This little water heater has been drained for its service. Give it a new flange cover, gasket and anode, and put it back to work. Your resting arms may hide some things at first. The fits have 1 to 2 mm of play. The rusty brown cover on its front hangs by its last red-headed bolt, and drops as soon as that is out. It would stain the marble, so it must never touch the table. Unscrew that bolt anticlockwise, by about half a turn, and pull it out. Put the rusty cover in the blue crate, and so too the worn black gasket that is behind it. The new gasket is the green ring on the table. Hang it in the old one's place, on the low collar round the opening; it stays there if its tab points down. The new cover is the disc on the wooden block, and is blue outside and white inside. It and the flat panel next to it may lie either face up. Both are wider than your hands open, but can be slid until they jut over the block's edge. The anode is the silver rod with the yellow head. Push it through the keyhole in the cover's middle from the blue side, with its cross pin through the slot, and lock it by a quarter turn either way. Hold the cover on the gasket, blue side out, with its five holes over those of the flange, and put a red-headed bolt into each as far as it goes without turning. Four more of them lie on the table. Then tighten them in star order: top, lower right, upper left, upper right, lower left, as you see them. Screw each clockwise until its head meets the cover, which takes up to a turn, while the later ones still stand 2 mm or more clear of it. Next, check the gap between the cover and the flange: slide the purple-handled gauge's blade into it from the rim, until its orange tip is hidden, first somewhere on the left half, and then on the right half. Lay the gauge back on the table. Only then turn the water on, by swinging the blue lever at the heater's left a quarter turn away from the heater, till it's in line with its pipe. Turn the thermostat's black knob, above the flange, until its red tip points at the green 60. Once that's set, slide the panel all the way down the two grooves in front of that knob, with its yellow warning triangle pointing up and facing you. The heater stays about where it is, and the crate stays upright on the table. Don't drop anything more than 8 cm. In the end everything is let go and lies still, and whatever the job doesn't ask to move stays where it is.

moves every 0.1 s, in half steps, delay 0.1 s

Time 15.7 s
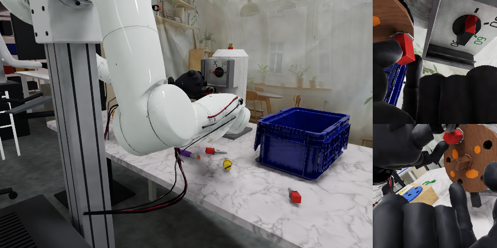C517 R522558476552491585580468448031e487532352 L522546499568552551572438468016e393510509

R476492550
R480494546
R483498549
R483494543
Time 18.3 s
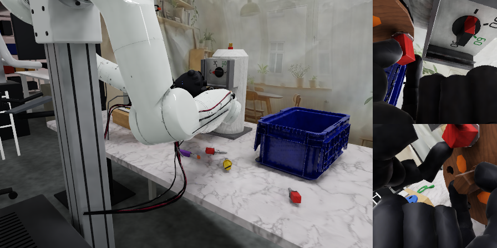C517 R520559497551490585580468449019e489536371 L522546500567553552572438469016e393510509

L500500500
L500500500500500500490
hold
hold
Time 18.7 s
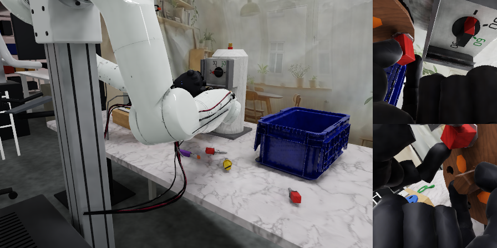C517 R520559497551490586580468449019e489536371 L522546500567553552573438469016e392510509

L501498499489494485490
L501498499476486471490
L500500497482490478490
L500500497495496494490
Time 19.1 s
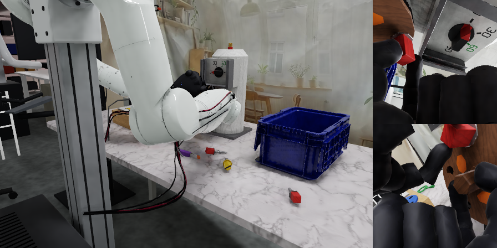C517 R520559497551490586580468449019e489536371 L522546500570550551567428480016e393514506

hold
hold
hold
L497498494
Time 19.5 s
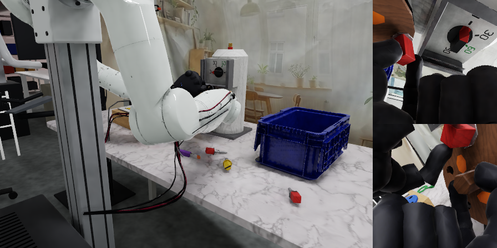C517 R520559497551490586580468449019e489536371 L522546500570550551566427481016e393515505

L495496488
L493496487
L500500500500500500490
L500500500
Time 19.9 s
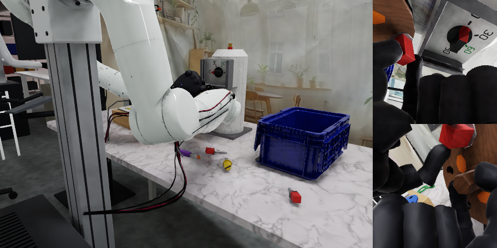C517 R520559497551490586580468449019e489536371 L521546500569551552567428482016e393515506

hold
hold
hold
R500500500500500500516 L500498500500500500518
R500500500500500500516 L500498500500500500518
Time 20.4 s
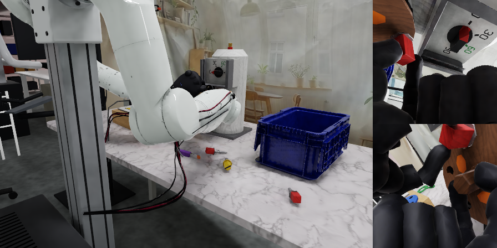C517 R520559497551490586580468449019e489536371 L521546500569551552567428482016e393515506

R500500500500500500513 L499500499500500500514
L502498496
L502498496
L502498496
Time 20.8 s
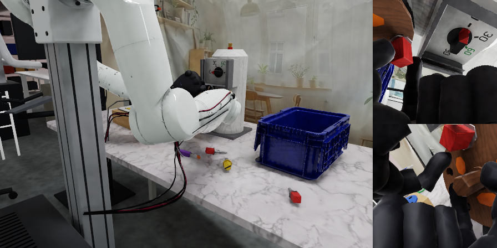C517 R521559497551490585580468449028e489536370 L521546500569551552567428482026e393515506

L502498496
R486494485
R474490469
R476492454 L493494484499504499500
R482494448 L485488473500506497500
R498500439 L484492477523518525500e469472523
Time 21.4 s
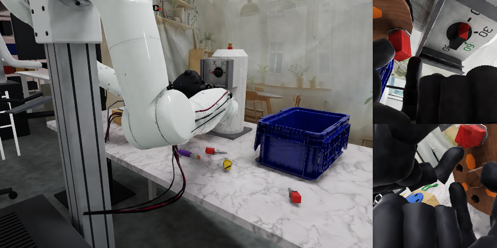C517 R517557491551490586580468449028e487535364 L520544498570550551566427481026e392513507

R508504432 L486498488545526554500e470438547
R517506427 L493484510554528561500
R517504427 L498480510557530561500
R509504456 L501484507556532563500
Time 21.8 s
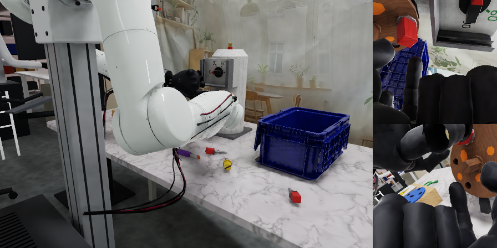C517 R519557478551490586580468449028e486533354 L518546495559559555580466451026e390503514

R502504485 L504482507556532563500
L508482506557532561500
L510484502556534560500
L511486503556532563500e616416487
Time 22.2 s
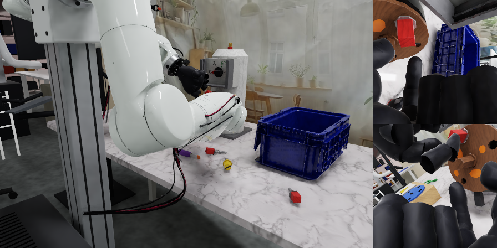C517 R520557474551490586580468449028e486532350 L517546495544560567567527431026e403486519

L510488505557532564500e630404466
L513488502534520534500
L510490505512506508500
L500500506
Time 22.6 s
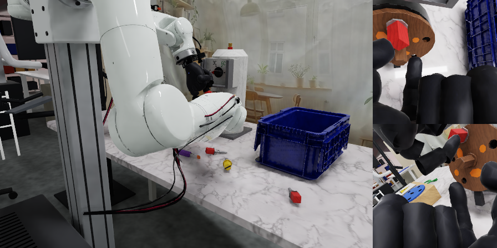C517 R519557474551490586580468449028e486532350 L519544495538552576540565435026e421472515

L500500503
hold
L505506512501500501500
L511510517
L515512522503500503500
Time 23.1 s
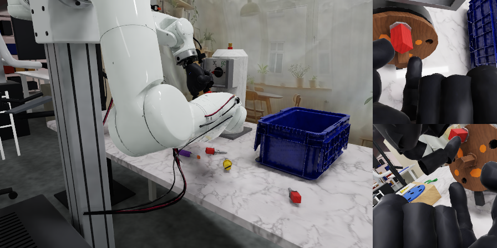C517 R519557474551490586580468449028e486532350 L519545497538552576540565436026e422472515

L515512522504500504500e522482488
L511506512503500503472e516484491
L505500506503500500472
L501500501500500500488
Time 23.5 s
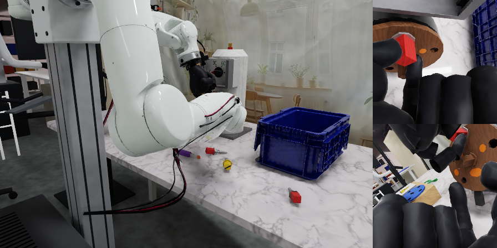C517 R519557474551490586580468449028e486532350 L521547500537552577538567437016e424471514

L500500500500500500488
L501500499500500500488
L501498499482492478490
L501498499466482458490
L497500500456476450490
L497500500456476450490
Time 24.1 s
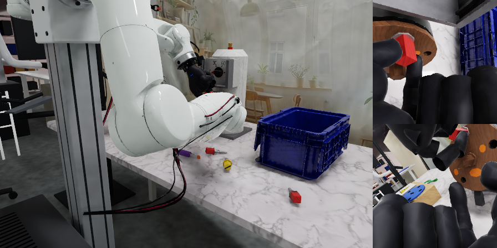C517 R519557474551490586580468449028e486532350 L522547500541556572554549432016e416477517

L497500500458476449490
L497500500458474452490
L496500501458474452490
L496500501458476452490
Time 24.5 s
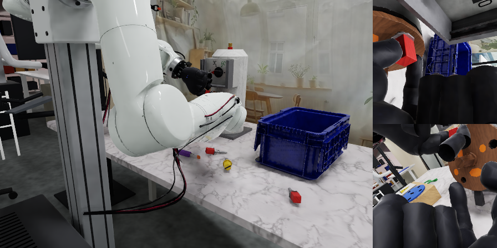C517 R519557474551490586580468449028e486532350 L522546499550560563576505435016e400490519

L496500501458476452490
L497502500458476452490
L497504500476486471490
L499504501492494491490
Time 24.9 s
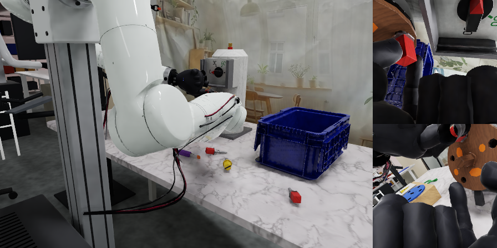C517 R519557474551490586580468449028e486532350 L521546499561558555579463451016e392501515

hold
hold
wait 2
R492498529
R485496558
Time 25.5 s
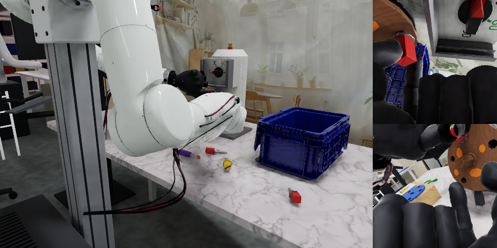C517 R519558475551490585580468449028e486532351 L521546499561557555579461453016e392503514

R485494555
R487496550501500501500
R488500552
R488498546
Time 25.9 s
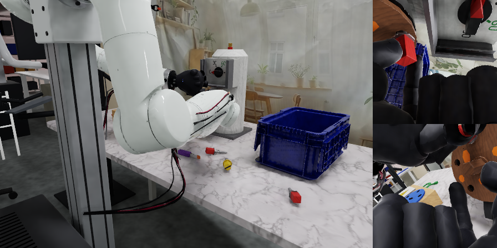C517 R517557485551490585579468448028e486535358 L521546499561557555579460453016e392503514

R502502537
R509506533
R510506529
R505504520
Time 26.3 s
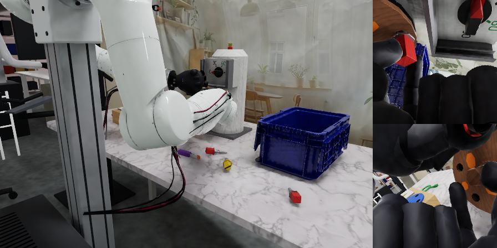C517 R517557493551490585580469448028e486536365 L521546499561557555579460453016e392503514

R507504516
R508506514
R509506513
R509504513
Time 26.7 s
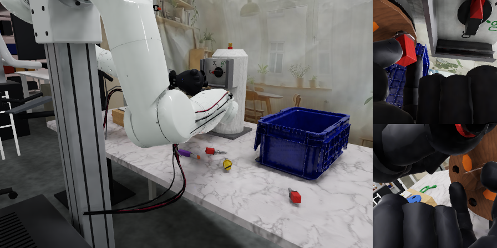C517 R518558495551490585580469448028e488536369 L521546499561557555579460453016e392503514

R509504513
R508504512
R504502507497500500470
R500500503499500501470
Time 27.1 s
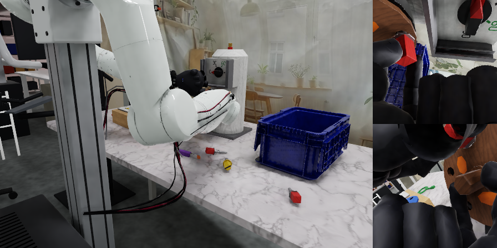C517 R520558497552490585580468448024e489536371 L521546500561557555579460454016e392503514

R499498501500500500486
R499500501500500500486
R499500501500500500486
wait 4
L496498496
L492496491
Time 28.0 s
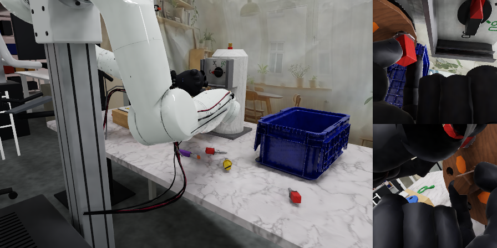C517 R520558498552491585580468448019e489536371 L521546500561557555579460454016e392503514

L490496490
L490496490
L489496488
L490498490
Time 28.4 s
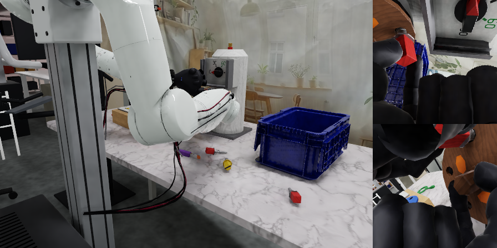C517 R520558498552491585580468448019e489536371 L520545498561557555579460454016e390503514

L495500491
L497502494
L497502497
L497502497
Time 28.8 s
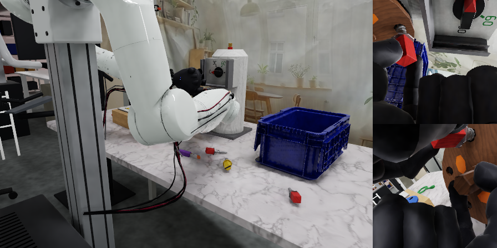C517 R520558498552491585580468448019e489536371 L519544497561557555579460454016e389502514

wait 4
L486494483
L473486468
L465480456
L465478456
R489492485 L455484463
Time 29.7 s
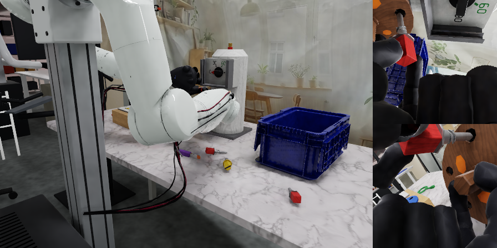C517 R520558498552491585580468448019e489536370 L514542491561557555579461454015e385502515

R477484469500500497490 L444492470499498496490
R487476463501492480490 L420506484499492493490
R504472463500484465490 L400518492497492491490
R525462463502480449490 L404538494500498497490
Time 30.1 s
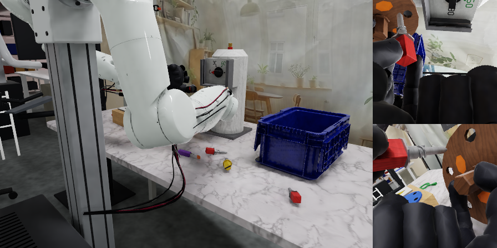C517 R518555492547487587578461452019e489535365 L501541486562554557579457456015e376500514

R534454463502476441490 L418552489506504503490
R538450465502474438490 L437572479514518509490e462500486
R537450466502474438490 L447592473519526515490e476506489
R534454469504474439490e573448464 L460610475526532522490
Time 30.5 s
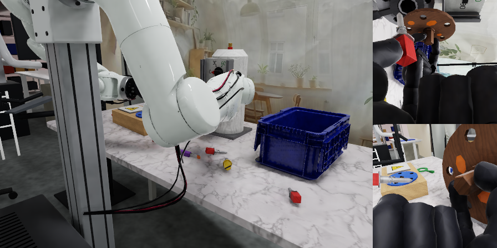C517 R524548485522471593562431464019e500529358 L486552482565552555575463446015e366499512

R535458470503474442490e578438463 L471618469530540527490
R531466471502472441490 L481614468532542525490
R526468475502472441490 L487608468530540524490
R531470477502470441490e566428480 L491586476521528516490
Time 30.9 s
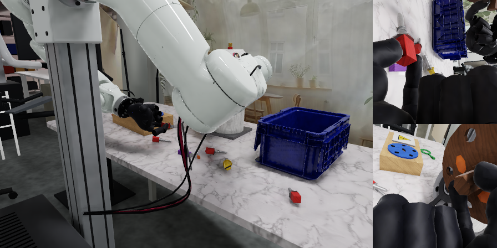C517 R531540478490467594533410472019e513518352 L479575476570553547561489421015e369502511

R532472478502468441490e569418483 L496564487512518510490
R536478480502468438490 L500548494506508503490
R535480484502468438490 L504540499e512526486
R536482486502466438490 L504524499500500500516e503520489
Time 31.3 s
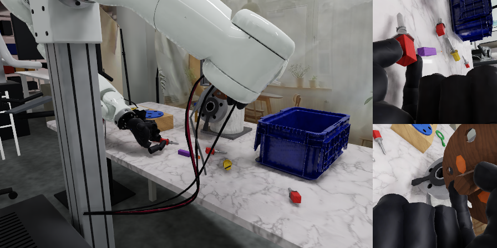C517 R538535474456477587496404473019e524505349 L478588473572554544552500415015e375505511

R537484487502466438490 L504508499500500500516
R537486487502468441490 L506498500500500500512
R536486489502468441490 L503498500
R540488487502466438490 L503498500
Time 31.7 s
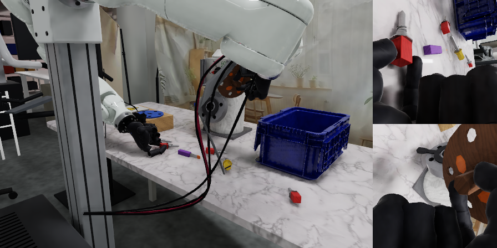C517 R546532471432502573461414466019e529496350 L478590473572554544552500415023e375507510

R542488486501464436490 L503498500
R547492486498464436490 L503478500
R551494488495466436490 L503458500
R556498486492470442490 L503446503
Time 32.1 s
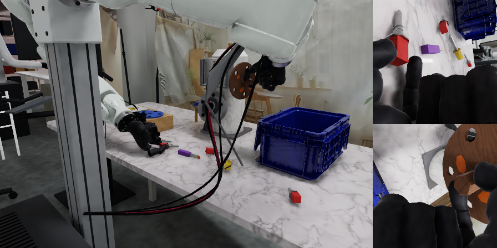C517 R555531469424537553437439452019e532490351 L478588472572554544552500414023e374506510

R557500488489472444490 L501446504
R561506489488474446490 L501466504
R563510491485476449490 L501486504
R570518490481478450490
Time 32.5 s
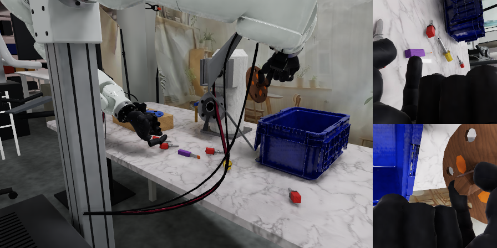C517 R567531466438570534427464442019e535487354 L479580473572554544552500414023e372503512

R577520491479478448490
R582524489476478445490
R587526487475480444490
R588526489475480444490
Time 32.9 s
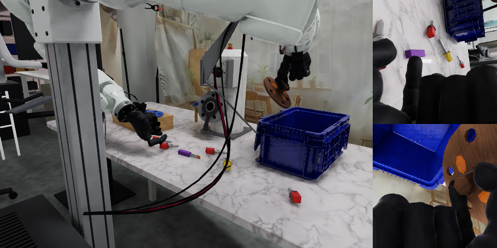C517 R583536463468594512427483434019e536486360 L479580473572554544552500415023e371503512

R585526489475478444490
R585528489475478444490
R585532486474478442490
R558552489482486460490
